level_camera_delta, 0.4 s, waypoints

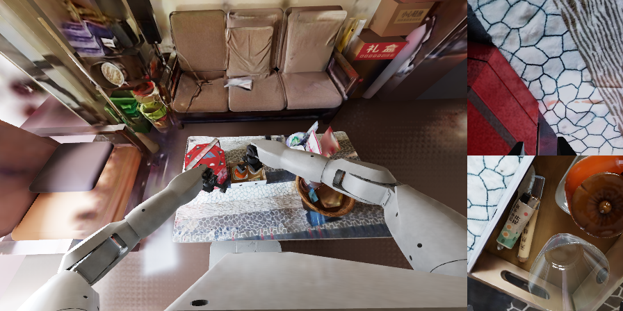R 94 821 413, 0 100 1, -62 -1 79, 73. L -148 825 282, -1 100 0, -39 0 -92, 17. Base. Camera 1035, -2 86 52, 100 2 0

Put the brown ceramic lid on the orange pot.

done
